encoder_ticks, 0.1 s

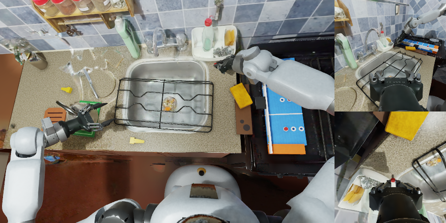R joints 28 53 -82 87 -84 33 -2, 635 -71 448, 43 43 -79, -70 71 1, 15. L joints 149 -27 -111 -106 -59 13 66, 363 370 605, 51 -72 -47, -82 -57 0, 76. Camera 148 7 1363, 26 16 -95, 3 -99 -16
2367,2647,1118,3038,1087,2428,2028,15,3739,1739,789,840,1374,2195,2799,76

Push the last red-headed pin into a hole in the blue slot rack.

2395,2646,1107,3045,1106,2428,2031,0,3739,1739,789,840,1374,2195,2799,77
